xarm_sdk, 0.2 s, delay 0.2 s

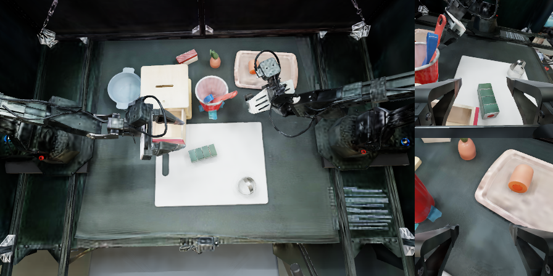R 156 -171 67, 56 34 -76, 46 -89 -6, 64. L -8 60 161, -1 -94 -34, -98 -6 17, 64. Camera -185 -16 793, 25 1 -97, -2 -100 -1
right.set_servo_cartesian([155.9, -171.0, 66.5, -175.7, -40.4, 24.5])
right.set_gripper_position(850)
left.set_servo_cartesian([-8.4, 60.1, 161.5, 153.2, -67.4, -61.7])
left.set_gripper_position(850)

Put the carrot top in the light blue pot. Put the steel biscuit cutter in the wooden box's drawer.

right.set_servo_cartesian([150.8, -174.2, 73.2, -175.7, -40.4, 24.5])
left.set_servo_cartesian([37.2, 58.0, 163.9, 161.7, -64.3, -64.4])
left.set_gripper_position(770)
